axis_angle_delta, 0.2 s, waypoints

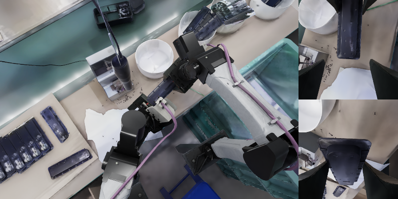R 318 -194 155, 31 0 -95, -91 -29 -30, 56. L 264 -72 197, 45 -76 -47, -89 -34 -30, 76. Camera 153 0 759, 23 -13 -96, -50 -87 0

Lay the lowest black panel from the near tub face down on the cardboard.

right position: -0.5 0.9 0.9; rotation: 0.46 -0.55 0.70 3.5; gripper: 4.4
left position: 0.1 -0.1 -0.8; rotation: 0.96 0.11 -0.25 1.5; gripper: 7.8
